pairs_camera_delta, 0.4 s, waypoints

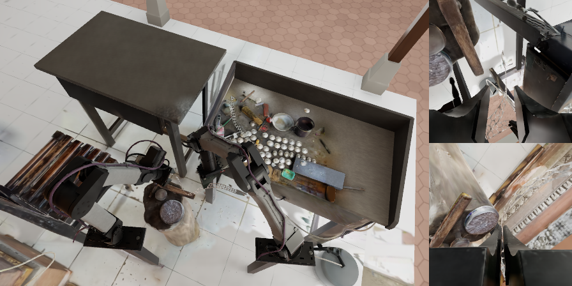R -38 178 1033, 15 79 60, 36 52 -78, 2. L -190 139 1050, 14 9 99, 44 -90 2, 31. Camera 969, 3 -52 -85

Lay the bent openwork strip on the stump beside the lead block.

R: position x=+0 y=+0 z=+0 rotation rx=+0.0 ry=-0.1 rz=-0.1 grip=-2 | L: position x=+3 y=-4 z=-1 rotation rx=+0.3 ry=+0.7 rz=+0.0 grip=-31
